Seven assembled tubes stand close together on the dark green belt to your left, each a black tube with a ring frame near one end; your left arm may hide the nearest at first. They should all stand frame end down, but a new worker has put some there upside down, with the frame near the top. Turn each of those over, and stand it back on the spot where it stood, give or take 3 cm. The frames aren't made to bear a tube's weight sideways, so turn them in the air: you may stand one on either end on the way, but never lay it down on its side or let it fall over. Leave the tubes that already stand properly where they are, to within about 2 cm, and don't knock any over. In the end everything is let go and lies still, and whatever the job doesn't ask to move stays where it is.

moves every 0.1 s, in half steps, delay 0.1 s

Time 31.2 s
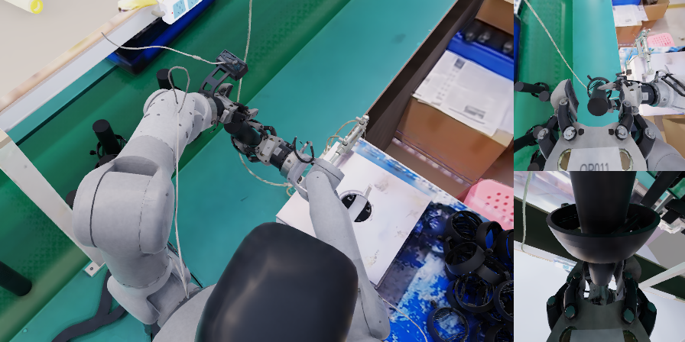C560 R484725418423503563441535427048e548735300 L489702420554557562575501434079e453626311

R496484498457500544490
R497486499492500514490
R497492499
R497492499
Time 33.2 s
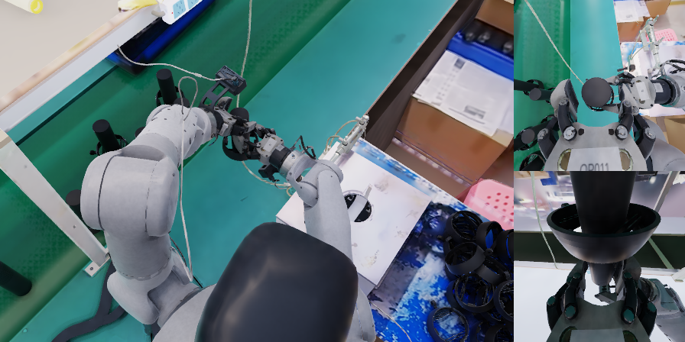C560 R483723417422500563437500422048e543738300 L487713419554557562575500434079e454627317

L497506499
L498500501500500500460
L498500501500500500460
L500500500500500500460
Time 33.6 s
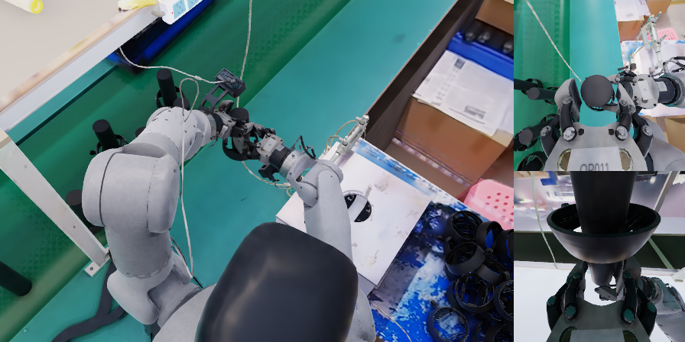C560 R483723417422500563437500422048e543738300 L487714419554557562575500434059e454627319

L502500499500500500460
L500500500500500500460
L500500500500500500460
R500500500500500500537
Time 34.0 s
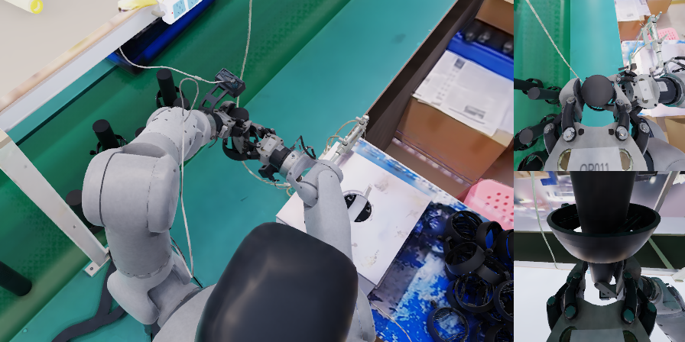C560 R483723417422500563437500422048e543738300 L487714419554557562575500434052e454627319

R502500499500500500537
R502500499499500498531
R503506501499500498511e513496501
R504504502e518494503 L487494513500494500490
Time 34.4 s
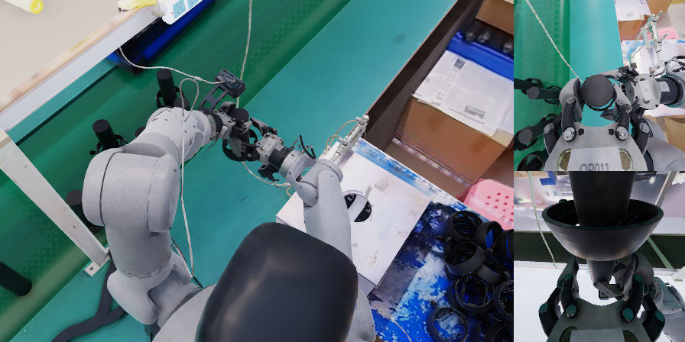C560 R483722417422499563437500422082e543738300 L487714419554558562575500434052e454627319

R504510502 L473490521500488500490
R503504501 L438482548504474500490
L410476568504462500490
Re525490503 L399472568518452496490
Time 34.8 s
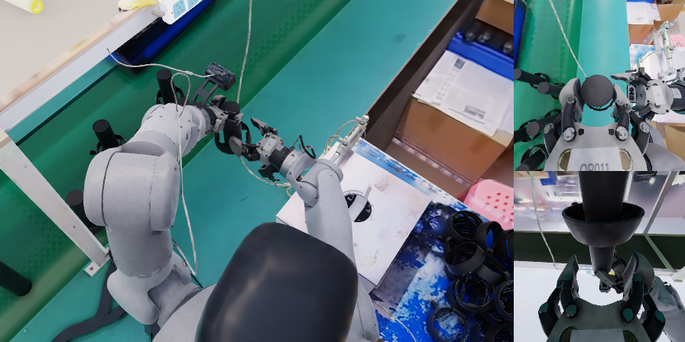C560 R483723417422500563437500422083e545737300 L478712425545557569584500445052e454627319

Re530488502 L400470563532446491490
R500508500 L403482552535446492490
L403484549535448492490
R500498500530500476500 L399490549527448495490
